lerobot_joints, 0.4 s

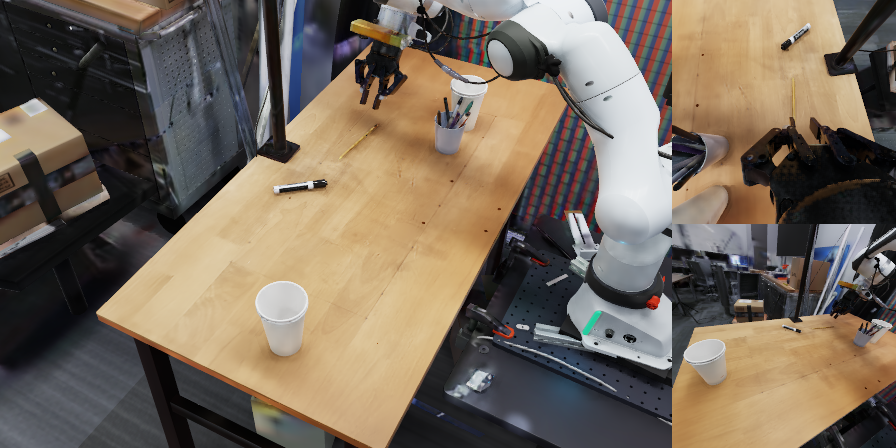R joints -13 45 -17 -70 39 96 52, 676 -177 86, 1 51 -86, 100 0 2, 29. Camera -50 1011 989, 42 -60 -69, -82 -57 0
{"j1.pos": -13.5, "j2.pos": 44.7, "j3.pos": -16.8, "j4.pos": -70.4, "j5.pos": 39.2, "j6.pos": 95.9, "j7.pos": 51.6, "grip.pos": 34}

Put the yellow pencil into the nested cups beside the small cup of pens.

{"j1.pos": -13.7, "j2.pos": 44.7, "j3.pos": -17.1, "j4.pos": -70.0, "j5.pos": 38.1, "j6.pos": 95.2, "j7.pos": 52.6, "grip.pos": 35}
